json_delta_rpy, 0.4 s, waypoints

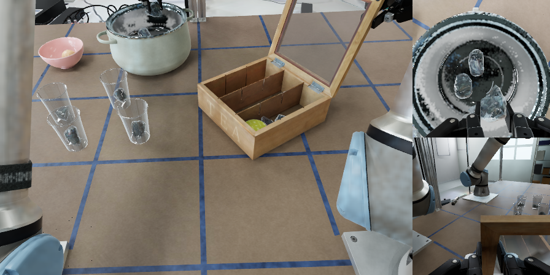R 461 -365 240, -49 82 -30, 86 52 0, 24. L 750 117 165, 0 0 -100, 51 -86 0, 34. Camera -146 -13 534, 70 0 -71, -3 -100 -3

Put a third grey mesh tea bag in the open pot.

{"right": {"position": {"x": -32.0, "y": 53.1, "z": 21.3}, "rotation": {"roll": -17.7, "pitch": -10.2, "yaw": 1.6}, "grip": 0.00}, "left": {"position": {"x": -0.5, "y": 0.6, "z": -74.7}, "rotation": {"roll": 0.0, "pitch": 0.1, "yaw": 0.0}, "grip": 0.00}}
